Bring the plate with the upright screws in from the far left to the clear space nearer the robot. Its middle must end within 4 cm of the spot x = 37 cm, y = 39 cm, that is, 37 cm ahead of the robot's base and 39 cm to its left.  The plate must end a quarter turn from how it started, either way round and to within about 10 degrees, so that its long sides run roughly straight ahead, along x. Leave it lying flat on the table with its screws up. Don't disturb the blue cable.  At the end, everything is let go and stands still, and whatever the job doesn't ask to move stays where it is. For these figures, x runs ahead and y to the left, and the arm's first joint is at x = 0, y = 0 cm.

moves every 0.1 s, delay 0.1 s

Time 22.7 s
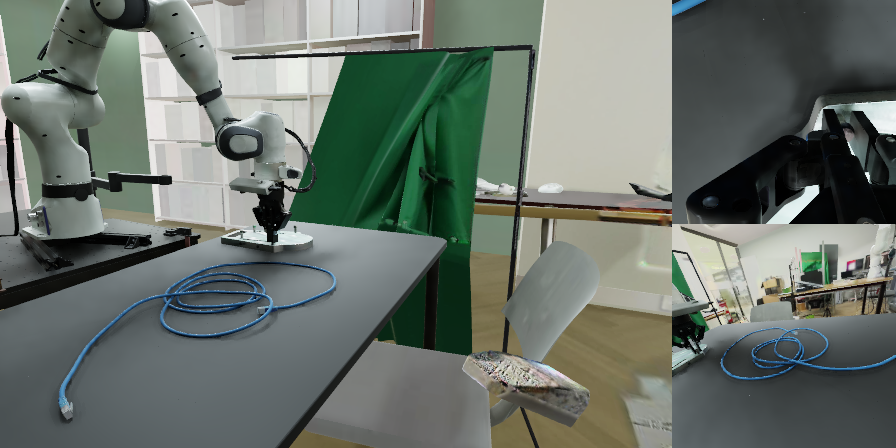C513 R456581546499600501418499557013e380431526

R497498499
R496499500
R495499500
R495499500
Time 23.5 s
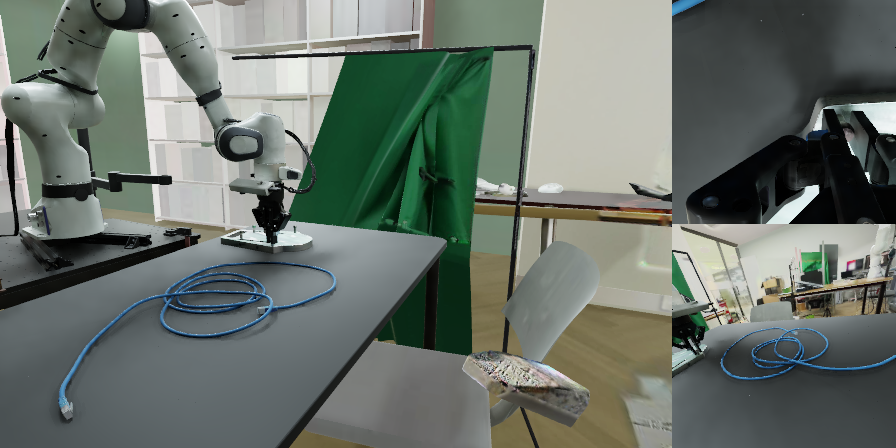C513 R456582546499600501418499557013e380432526

R495499500
R495499500
R495499500
R495499500
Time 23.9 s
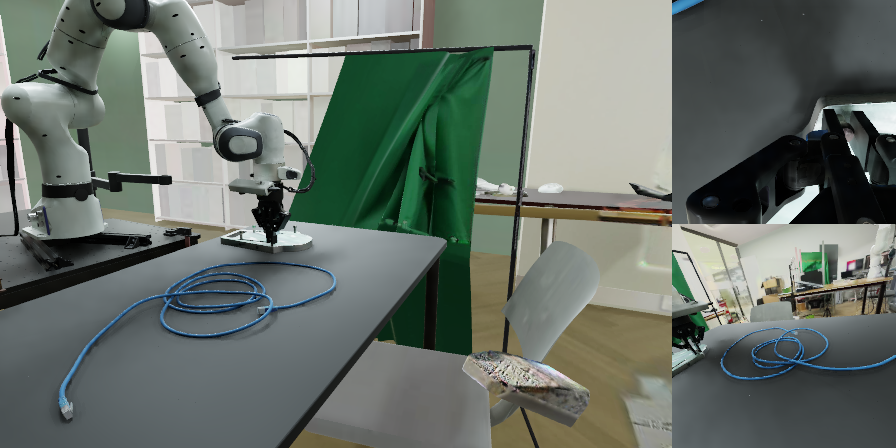C513 R456582546500600501418500557013e380431526

R496499499
R497499499
R498499498
R499499498
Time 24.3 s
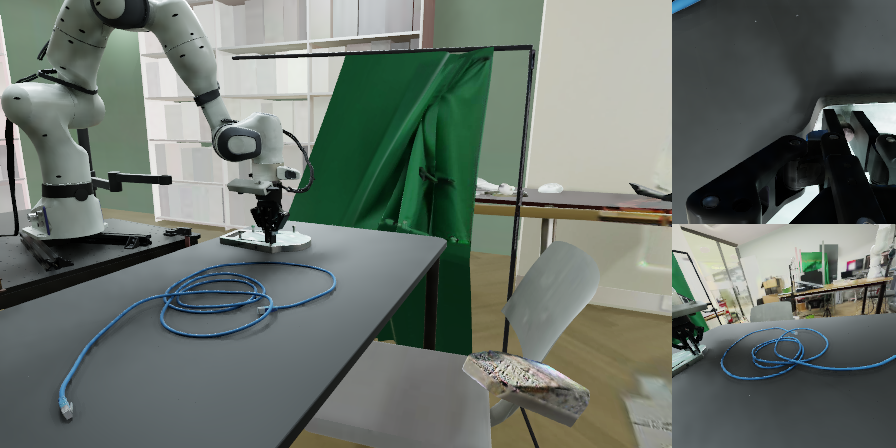C513 R455582547500600501418500557013e379431526

R500499498
R500499498
R500499498
R500499498
R500499498
R500499498
R500499498
R500499498499500500520
R500499498499500500520
R500499498499500500519
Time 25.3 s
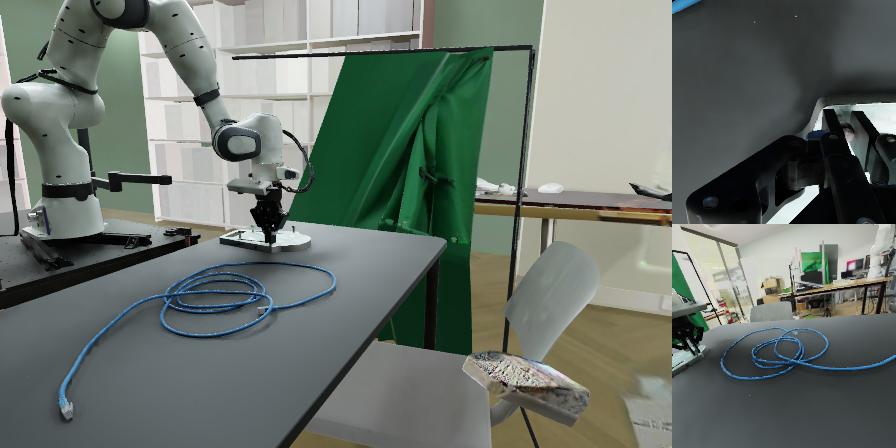C513 R454582546500600500418500557018e379431527

R502499499500500500511
R504498500
R504499500
R504499500
R504499500
R504499500
R504499500
R504500500
R504500500
R504494500500500500540
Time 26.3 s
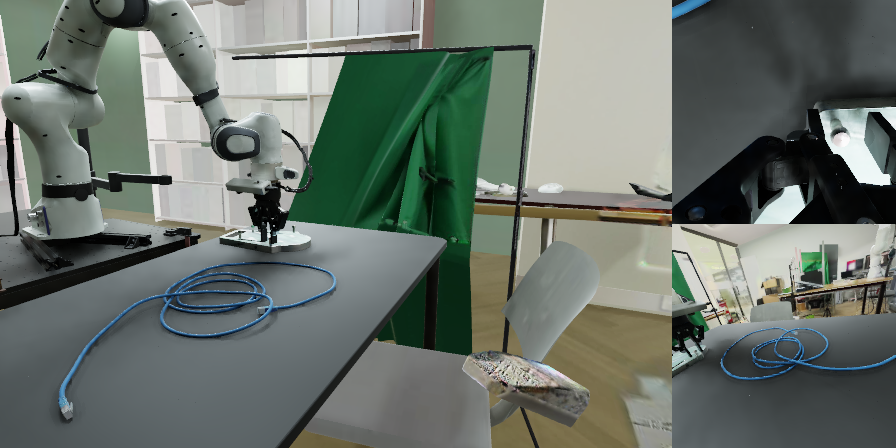C513 R454581546500600500417500557033e379430527

R504487500500500500540
R503469500500500500540
R502453501500500500540
R501440502501500500532
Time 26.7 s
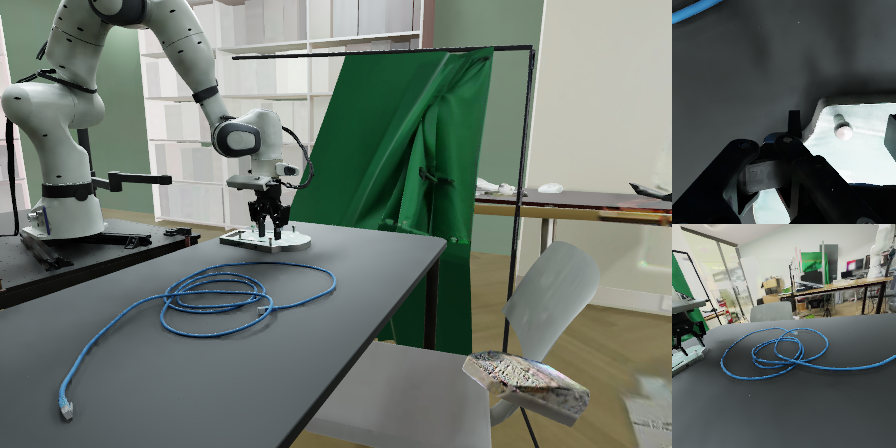C513 R455578546500600499418501557061e377428527

R498434502501500501522
R495445501501499501513
R494459501
R494478501
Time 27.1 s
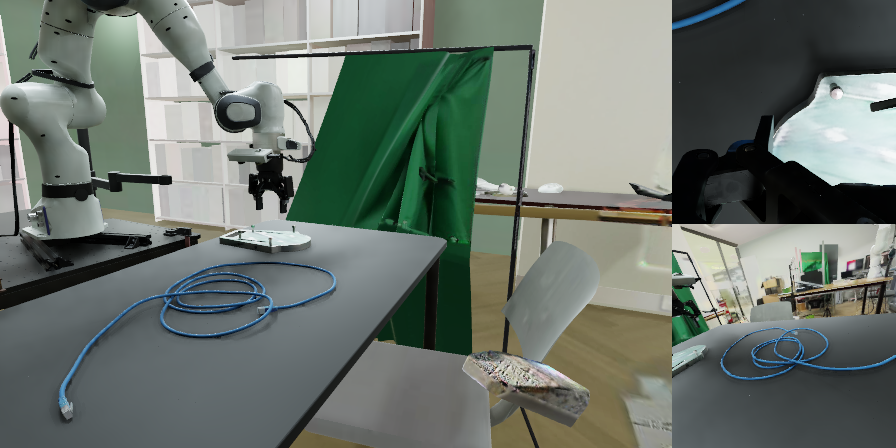C513 R456560546500600498418501557088e367421529

R495492502
R497500502503499501500
R498502503503499501500
R500501503503500501500
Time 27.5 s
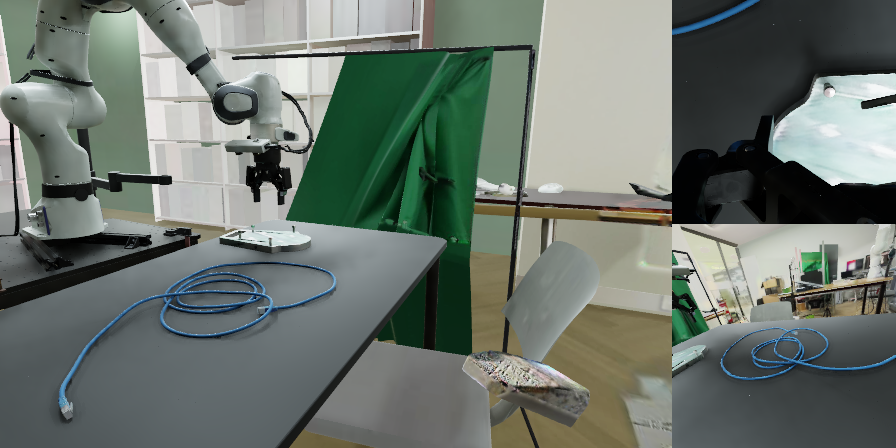C513 R455556545500600497418502557088e363418530

R501501504503500500500
R501500505503499500500
R502500505503499500500
R502500504503499500500
R502500504503499500500
R502500504503500500500
R502500504503500500500
R502500504503500500500
R502500504503499500500
R502500504
R502500503
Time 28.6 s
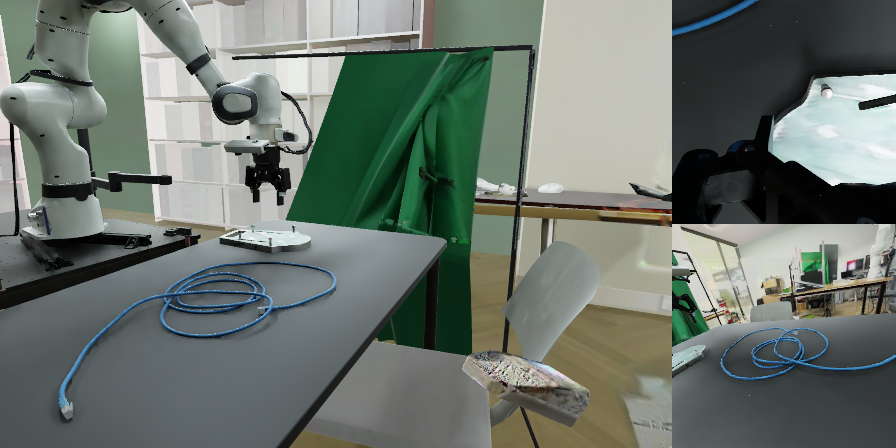C513 R454556545500600498418501557088e363418530

R502500503
R502501503
R502501503
R502501502
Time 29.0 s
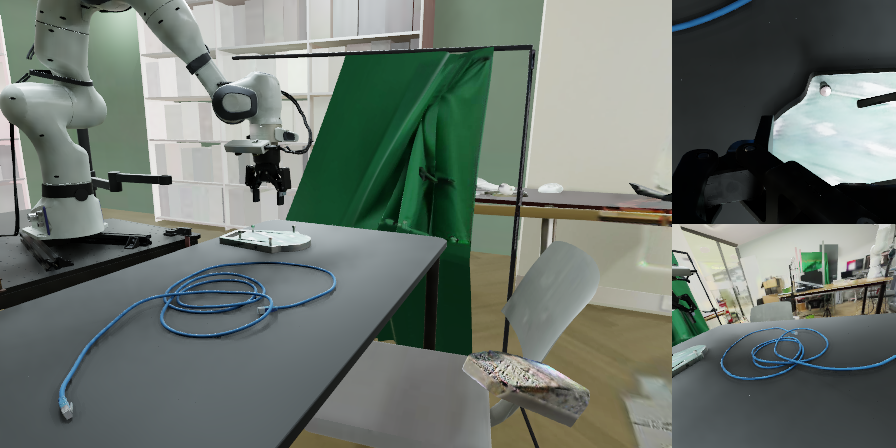C513 R454556546500600499417500557088e363418530

R502501502
R502501502
R502501501
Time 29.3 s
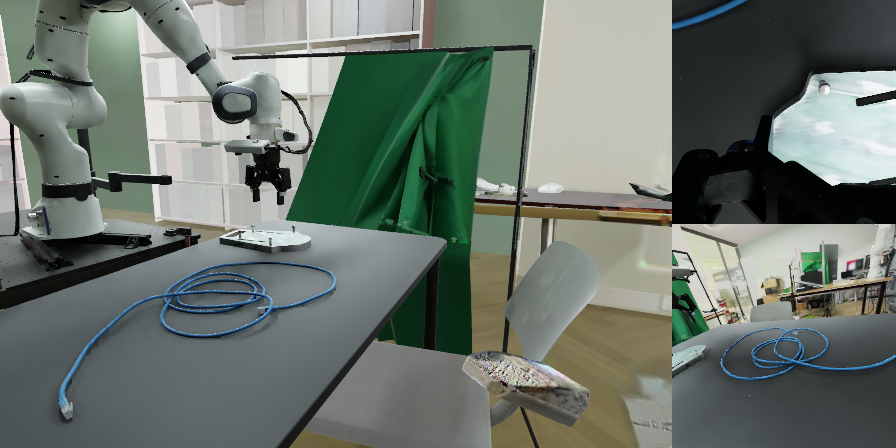C513 R454556546500600499417500556088e363418530

done
